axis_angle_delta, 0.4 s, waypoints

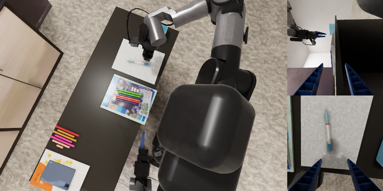R 300 -363 102, 8 1 -100, 15 -99 0, 58. L 158 68 4, 29 -96 0, 0 0 -100, 50. Camera 179 14 984, 7 -16 -98, -93 -37 0

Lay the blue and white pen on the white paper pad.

right position: -0.4 -0.4 0.8; rotation: -0.48 -0.87 0.07 0.4; gripper: 6.1
left position: 0.0 0.0 0.0; gripper: 5.1
